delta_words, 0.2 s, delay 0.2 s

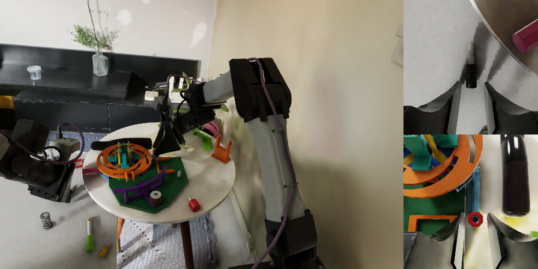R -81 521 699, -86 45 -24, -27 1 96, 30. L -309 589 542, 24 77 59, 95 -5 -32, 31. Camera 560, 6 55 83, 99 -11 0

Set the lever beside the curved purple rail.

R right 3 down 10 away 2 cw 1 tipright 1 L down 1 away 4 tipaway 1 ccw 1 open 1
